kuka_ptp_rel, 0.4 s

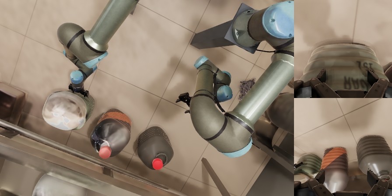R joints 256 -6 127 -255 -99 9, -479 -282 458, -62 30 -72, -43 -90 0, 87. L joints 250 30 37 -191 -79 -16, -767 379 134, -58 -1 -81, 1 -100 1, 87. Camera -314 85 1531, -18 -14 -97, 43 -90 5

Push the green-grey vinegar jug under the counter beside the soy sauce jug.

R: GRIP(87.6)
L: PTP_REL {A1 0.11, A2 -0.21, A3 -0.24, A4 0.37, A5 -0.09, A6 0.10}
L: GRIP(87.1)
